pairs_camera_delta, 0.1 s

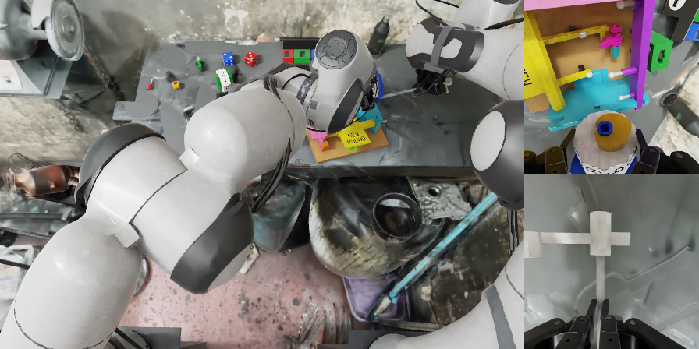R 432 -240 1016, -2 29 96, 27 92 -27, 8. L 265 -220 931, 40 -4 91, -21 -98 6, 63. Camera 922, 1 -39 -92

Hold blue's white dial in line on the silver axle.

R: position x=+0 y=+0 z=+0 rotation rx=+0.1 ry=+0.1 rz=+0.1 grip=-8 | L: position x=+4 y=+6 z=+11 rotation rx=-0.4 ry=+1.3 rz=-2.2 grip=-40
